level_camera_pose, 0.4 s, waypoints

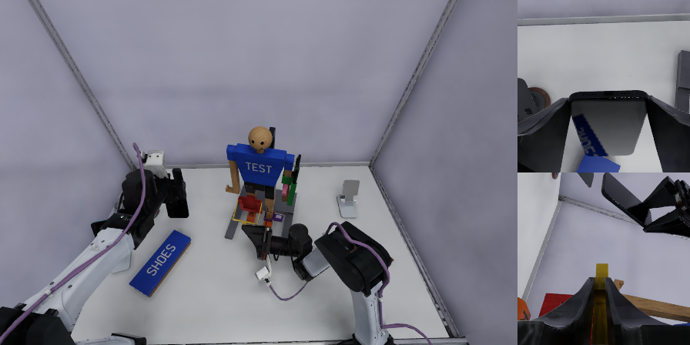R -46 705 415, -99 3 15, -8 -94 -32, 12. L -282 578 508, 0 29 96, 100 -2 1, 71. Camera 836, 0 72 69, 100 0 0
R488676354401503515492406468012 L429644377500529596600498501071

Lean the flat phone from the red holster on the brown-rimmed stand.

R488676354401503515492405468000 L418645382498538592600496504029
